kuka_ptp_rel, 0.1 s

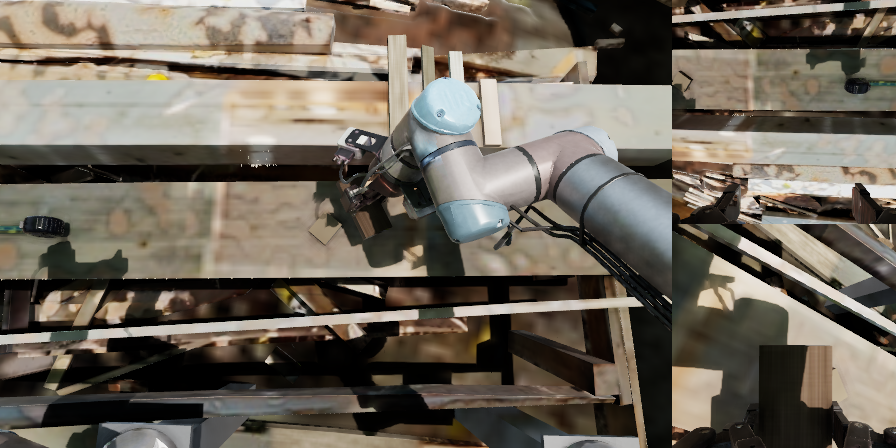R joints 109 -63 104 -128 -72 -8, 478 6 788, -13 28 -95, -43 85 31, 58. L joints 73 -126 111 -102 -83 -16, 371 446 1173, 48 -1 -88, -2 100 -2, 88. Camera 261 47 1548, 23 2 -97, 2 -100 -1

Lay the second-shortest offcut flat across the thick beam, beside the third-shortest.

R: GRIP(17.8)
L: GRIP(87.6)
